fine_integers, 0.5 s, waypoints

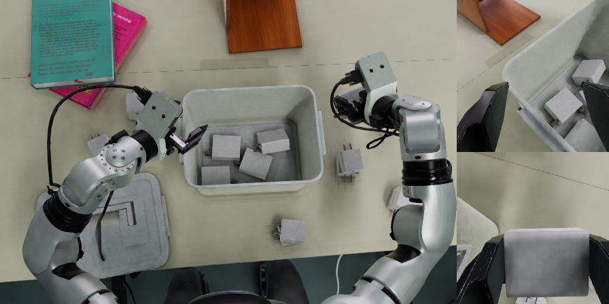R 401 -237 132, 59 26 -77, 34 -94 -6, 56. L 358 61 177, 60 -62 -51, -71 -71 3, 62. Camera 78 7 918, 28 -1 -96, -5 -100 0
40065,-23674,13153,-27608,-4593,-9843,5640,35770,6067,17653,22478,-9085,12645,6176

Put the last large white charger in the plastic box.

39072,-19059,18290,-25517,-5444,-10839,3144,35867,9503,17243,23514,-7527,13199,6316
